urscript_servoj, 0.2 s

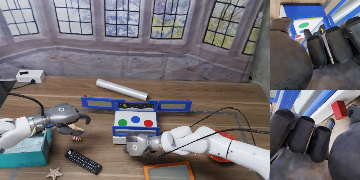R joints -4 -49 -79 -104 -100 26 -4, 524 6 49, 72 4 -70, 0 -100 -6, 30, tips -49 -141 236, -45 -180 235, -17 -140 136, 2 -141 135, 18 -144 125. L joints -18 76 106 -88 29 -32 31, 537 220 151, 24 -34 -91, 81 -45 38, 31, tips -61 144 228, -59 184 227, -28 144 137, -6 148 132, 11 151 128. Camera -40 31 918, 72 -2 -69, 0 -100 3
servoj([-0.0742, -0.8572, -1.3794, -1.8215, -1.7481, 0.4485, -0.0617]) # right
rq_move(174) # right
set_thumb([-0.049, -0.141, 0.236]) # right
set_index([-0.045, -0.180, 0.235]) # right
set_middle([-0.017, -0.140, 0.136]) # right
set_ring([0.002, -0.141, 0.135]) # right
set_little([0.018, -0.144, 0.125]) # right
servoj([-0.3186, 1.3348, 1.8504, -1.5349, 0.5081, -0.5641, 0.5408]) # left
rq_move(173) # left
set_thumb([-0.061, 0.144, 0.228]) # left
set_index([-0.059, 0.184, 0.227]) # left
set_middle([-0.028, 0.144, 0.137]) # left
set_ring([-0.006, 0.148, 0.132]) # left
set_little([0.011, 0.151, 0.128]) # left

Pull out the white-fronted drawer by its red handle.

servoj([-0.0742, -0.8412, -1.3836, -1.7850, -1.7604, 0.4424, -0.0824]) # right
rq_move(167) # right
rq_move(167) # left
set_index([-0.059, 0.183, 0.227]) # left
set_little([0.011, 0.152, 0.128]) # left
